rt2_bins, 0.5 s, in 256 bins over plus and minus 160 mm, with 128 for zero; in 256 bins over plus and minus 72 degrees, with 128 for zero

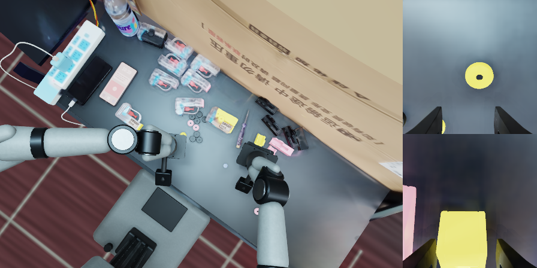R 549 -122 21, 38 9 -92, -23 97 0, 35. L 399 96 47, -1 0 -100, -52 86 0, 31. Camera 441 -2 834, 6 6 -100, 59 -81 -1

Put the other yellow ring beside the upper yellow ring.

0 128 128 128 128 128 128 152 160 125 130 128 128 132 164
